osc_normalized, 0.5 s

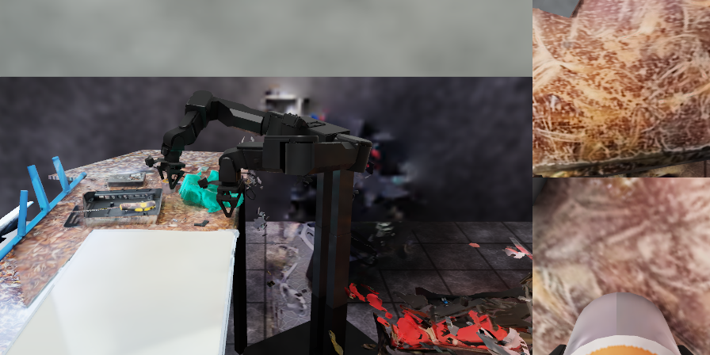R 571 -286 29, 20 3 -98, 12 -99 0, 48. L 502 69 41, 0 0 -100, -66 -75 0, 75. Base. Camera 1237 1413 709, -51 -79 -34, -84 54 0

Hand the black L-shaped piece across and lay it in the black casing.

[0.001, 0.002, 0.000, -0.003, 0.000, -0.003, 0.15, 0.068, -0.036, 0.024, -0.005, -0.013, -0.029, -0.50, 0.000, 0.000, 0.000]
